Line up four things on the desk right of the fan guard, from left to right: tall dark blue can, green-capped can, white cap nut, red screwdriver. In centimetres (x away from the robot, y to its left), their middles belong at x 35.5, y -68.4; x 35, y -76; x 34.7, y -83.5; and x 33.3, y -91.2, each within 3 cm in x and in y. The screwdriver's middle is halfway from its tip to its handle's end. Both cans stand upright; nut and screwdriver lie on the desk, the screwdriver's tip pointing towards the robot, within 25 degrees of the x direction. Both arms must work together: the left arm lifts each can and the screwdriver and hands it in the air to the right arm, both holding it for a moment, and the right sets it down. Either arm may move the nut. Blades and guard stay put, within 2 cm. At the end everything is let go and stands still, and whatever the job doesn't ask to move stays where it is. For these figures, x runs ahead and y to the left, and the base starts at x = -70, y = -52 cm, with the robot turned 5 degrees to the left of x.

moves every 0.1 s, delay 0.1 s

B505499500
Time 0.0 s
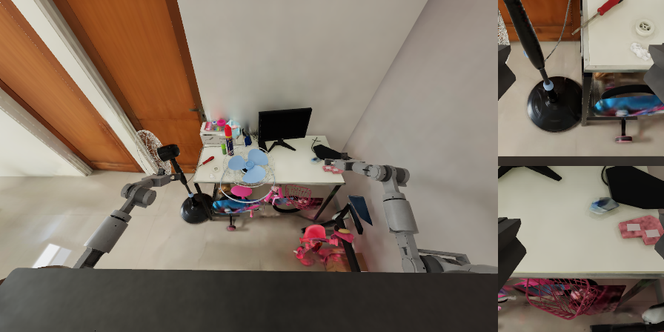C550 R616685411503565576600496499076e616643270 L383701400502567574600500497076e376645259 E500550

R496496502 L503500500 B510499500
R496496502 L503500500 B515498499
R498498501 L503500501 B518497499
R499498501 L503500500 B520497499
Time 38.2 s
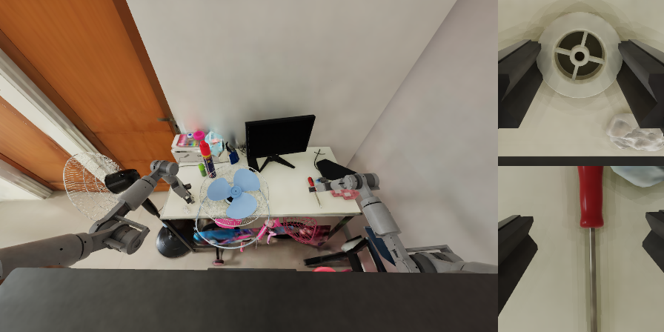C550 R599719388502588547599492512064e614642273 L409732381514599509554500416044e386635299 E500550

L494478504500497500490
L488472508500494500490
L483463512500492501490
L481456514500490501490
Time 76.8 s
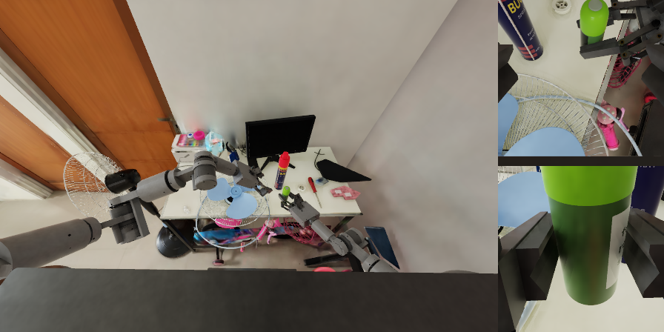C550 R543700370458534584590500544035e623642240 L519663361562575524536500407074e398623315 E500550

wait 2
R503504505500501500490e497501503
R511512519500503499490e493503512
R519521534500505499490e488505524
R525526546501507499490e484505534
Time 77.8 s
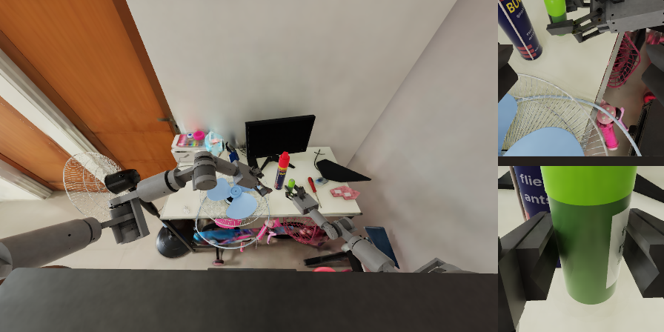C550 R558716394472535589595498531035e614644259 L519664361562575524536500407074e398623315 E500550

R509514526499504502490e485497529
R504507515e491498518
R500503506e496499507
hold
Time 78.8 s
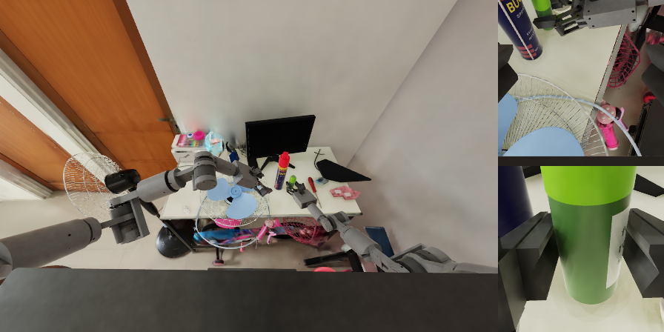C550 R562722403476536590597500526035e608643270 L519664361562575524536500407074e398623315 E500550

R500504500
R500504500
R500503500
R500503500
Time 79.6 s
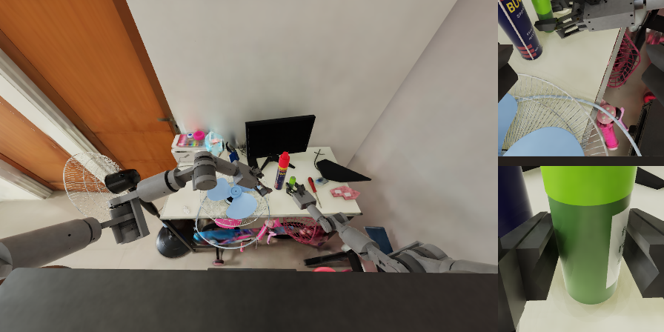C550 R562724403476536590597500526035e607642272 L519664361562575524536500407074e398623315 E500550

R500502500
R500502500
R500502500
R500502500
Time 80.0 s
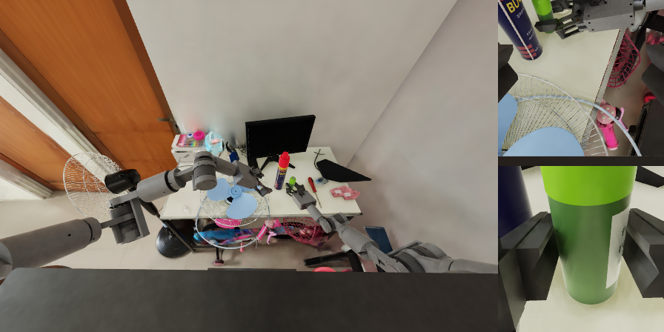C550 R562725403476536590597500526035e607642273 L519664361562575524536500407074e398623315 E500550

R500502500
R500502500
R500502500
R500503500
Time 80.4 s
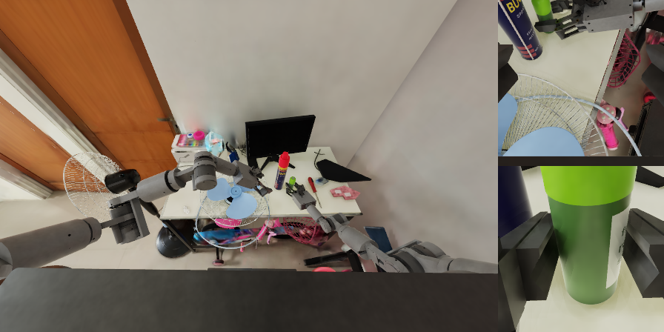C550 R562725404476535590597500526035e606642274 L519664361562575524536500407074e398623315 E500550

R500500500
R500500500
hold
hold
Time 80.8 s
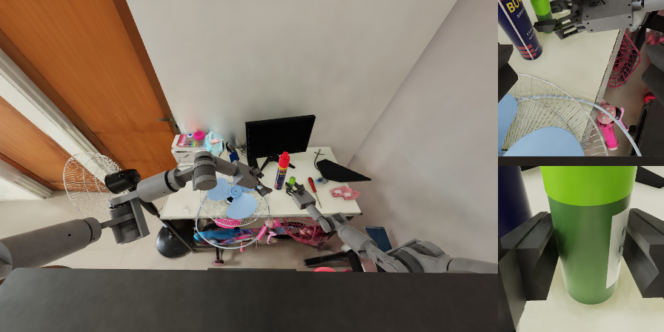C550 R562725404476535590597500526035e606642274 L519664361562575524536500407074e398623315 E500550

hold
R500500500500500500523
R500500500500500500523
R503494491500500500522
R506487482500500500508
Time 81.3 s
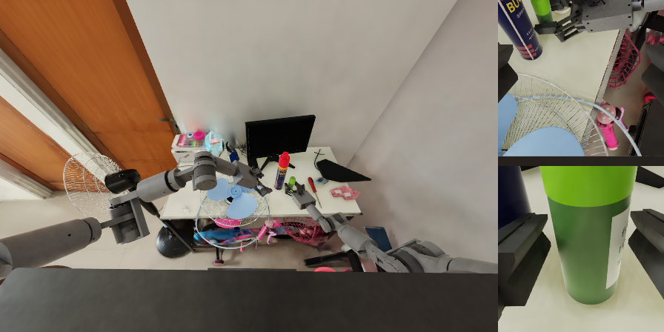C550 R562724404475535590597500526053e607642272 L519664361562575524536500407074e398623315 E500550

R510479468
R513471459
R519469457
R523468460
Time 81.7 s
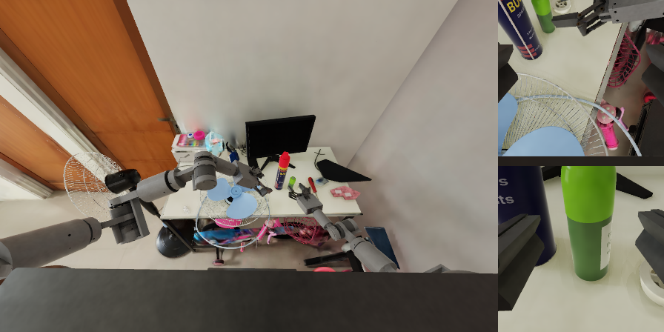C550 R566714391475535590597501526057e615643252 L519664361562575524536500407074e398623315 E500550

R524467461
R524468461
R515482478
R505497493
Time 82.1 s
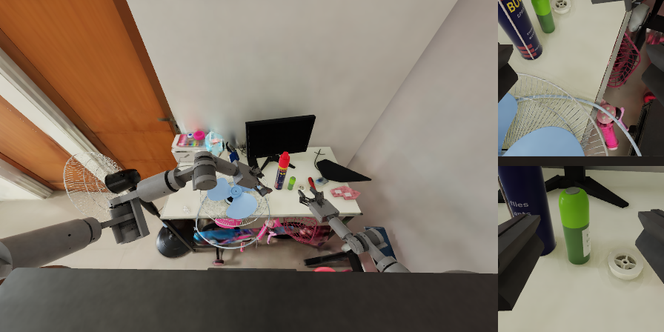C550 R574700375475535590597501526057e626640234 L519664361562575524536500407074e398623315 E500550

hold
hold
hold
hold
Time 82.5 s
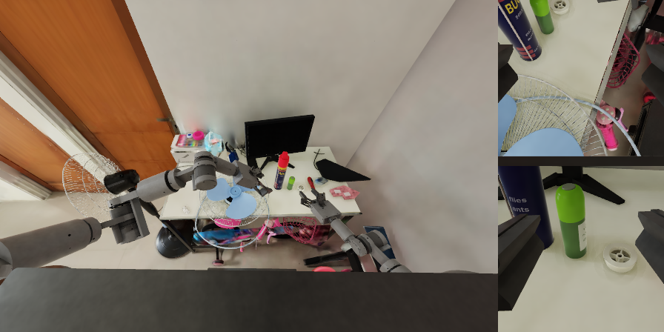C550 R575700374475536590597501526057e627639232 L519664361562575524536500407074e398623315 E500550

hold
hold
hold
hold
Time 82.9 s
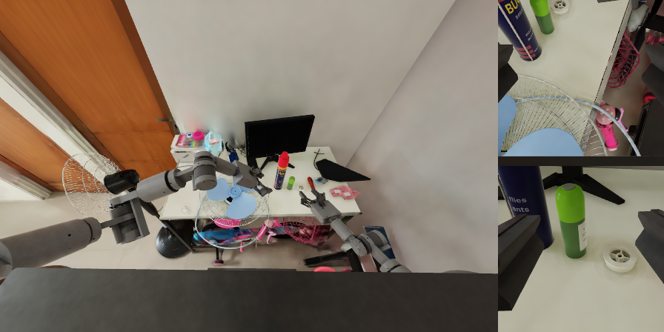C550 R575700374475536590597501526057e627639232 L519664361562575524536500407074e398623315 E500550

hold
hold
hold
hold
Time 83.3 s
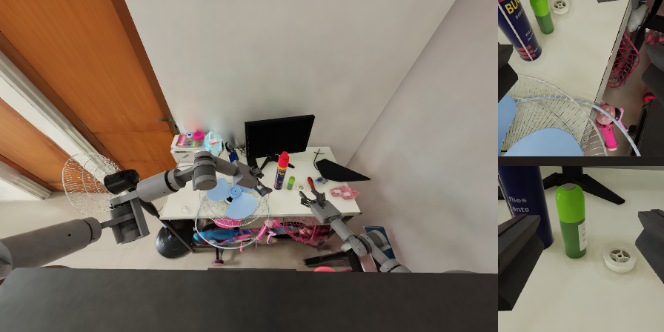C550 R575700374475536590597501526057e627639232 L519664361562575524536500407074e398623315 E500550

hold
hold
hold
hold
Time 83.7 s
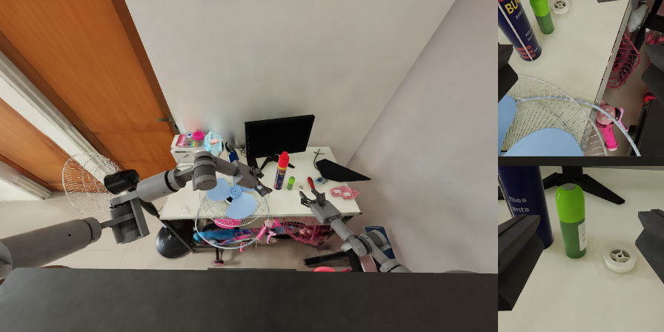C550 R575700374475536590597501526057e627639232 L519664361562575524536500407074e398623315 E500550

done
